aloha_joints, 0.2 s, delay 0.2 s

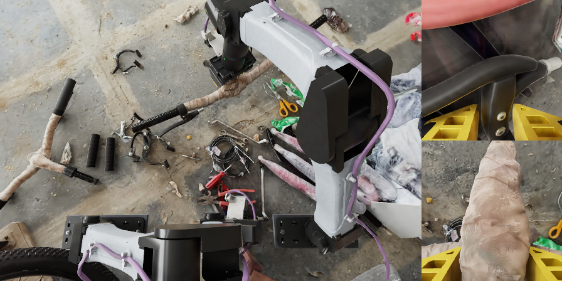R joints 28 133 114 -65 1 -5, 421 -53 255, 10 3 -99, 53 -85 2, 45. L joints -90 141 48 31 3 -88, -11 -115 27, -6 -47 -88, -3 -88 47, 23. Camera 84 0 799, 26 0 -97, 0 -100 0
[-1.575, 2.468, 0.842, 0.542, 0.060, -1.542, 0.25, 0.480, 2.321, 1.989, -1.141, 0.016, -0.081, 0.48]

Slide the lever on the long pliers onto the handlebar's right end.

[-1.576, 2.468, 0.842, 0.542, 0.060, -1.542, 0.00, 0.475, 2.318, 2.030, -1.191, -0.005, -0.499, 0.00]
